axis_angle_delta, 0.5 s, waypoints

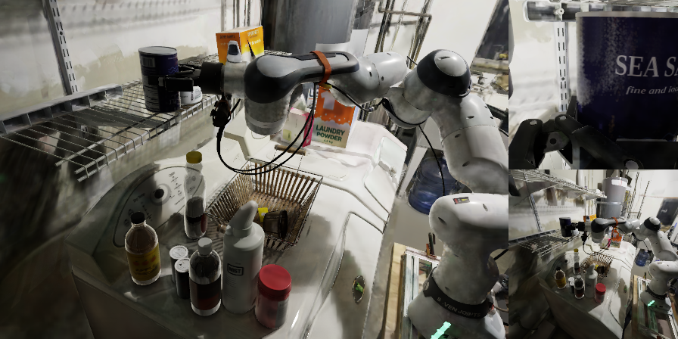R 780 71 416, 92 39 0, -39 92 2, 85. Camera 262 657 632, 33 -78 -53, -91 -42 6

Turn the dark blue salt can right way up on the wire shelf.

position: 0.0 0.1 0.5; rotation: 0.91 0.41 -0.02 30.0; gripper: 4.5
